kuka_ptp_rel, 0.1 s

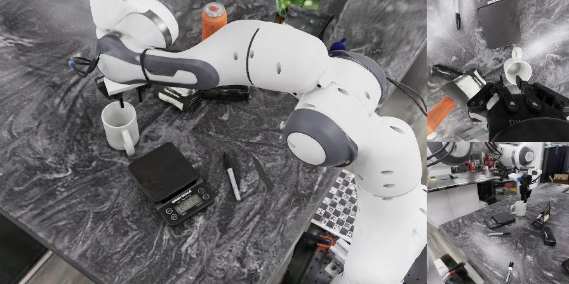R joints -9 19 5 -88 -1 107 33, 657 -50 131, 0 1 -100, 61 79 0, 40. Camera 60 600 1186, 28 -50 -82, -87 -50 0

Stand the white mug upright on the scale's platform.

PTP_REL {A1 0.02, A2 0.00, A3 0.01, A4 -0.99, A5 -0.01, A6 0.97, A7 0.06}
GRIP(40.3)
